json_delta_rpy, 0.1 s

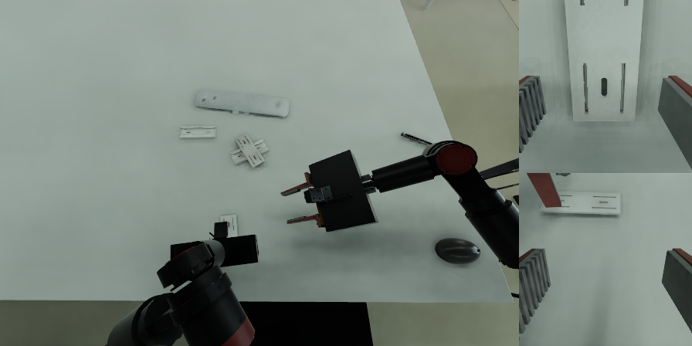R 369 90 91, -13 81 -57, 99 16 0, 57. L 283 234 38, 9 0 -100, 12 -99 1, 57. Camera 265 159 561, 37 0 -93, 0 -100 0

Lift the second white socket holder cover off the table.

{}
